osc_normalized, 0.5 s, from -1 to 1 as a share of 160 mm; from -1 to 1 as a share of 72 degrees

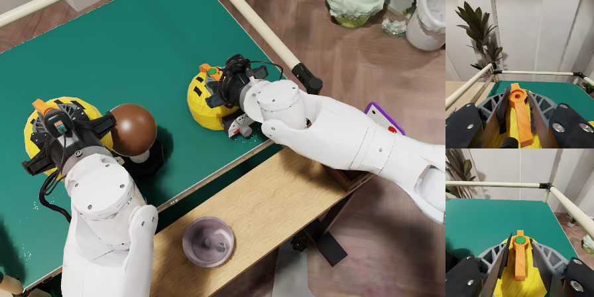R 648 -205 124, 85 3 -53, 4 -100 0, 44. L 602 136 318, 93 5 -36, 6 -100 0, 31. Camera 141 101 964, 36 -23 -90, -54 -84 0

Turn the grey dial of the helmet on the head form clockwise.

[-0.377, 0.221, 0.116, -0.242, -0.146, 0.121, -0.02, 0.040, -0.559, 0.007, 0.001, -0.004, 0.070, 1.00]
